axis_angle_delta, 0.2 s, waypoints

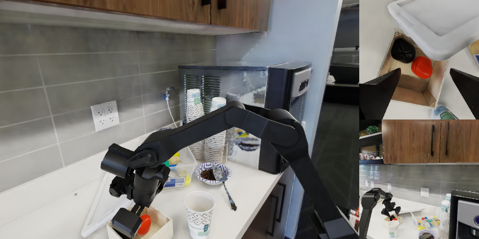R 438 193 93, 40 -9 -91, 29 -93 22, 86. Camera 43 453 513, 64 -70 -32, -75 -66 -4

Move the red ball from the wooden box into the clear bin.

position: 0.1 -0.1 -0.4; rotation: -0.77 0.02 -0.64 0.7; gripper: 8.1
